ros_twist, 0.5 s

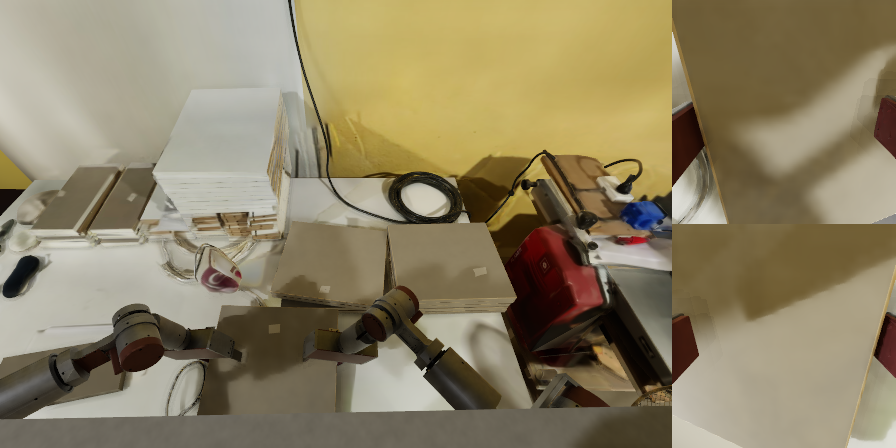R 328 43 82, 9 38 -92, -1 -92 -39, 84. L 337 306 81, 7 -28 -96, -7 -96 28, 84. Base. Head 0 50. Camera 58 3 936, 65 0 -76, -2 -100 -1

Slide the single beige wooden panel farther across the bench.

right_twist: {linear: {x: -0.001, y: 0.021, z: -0.007}, angular: {x: 0.03, y: 0.02, z: 0.01}}
right_gripper: {position: 0.084}
left_twist: {linear: {x: 0.003, y: 0.026, z: 0.000}, angular: {x: -0.01, y: 0.01, z: 0.01}}
left_gripper: {position: 0.083}
cmd_vel: {linear: {x: 0.000, y: 0.000}, angular: {z: 0.000}}
head: {pan: 0.00, tilt: 0.00}
